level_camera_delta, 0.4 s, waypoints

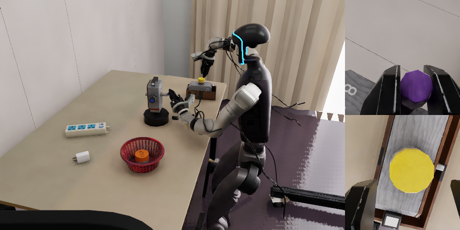R 165 616 1474, -26 97 -2, -8 0 100, 53. L -12 618 1255, -43 -41 80, 9 87 49, 17. Camera 756, 0 51 86, 100 0 0

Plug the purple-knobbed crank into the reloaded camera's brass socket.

R500500500500500500501 L496523474500499500483
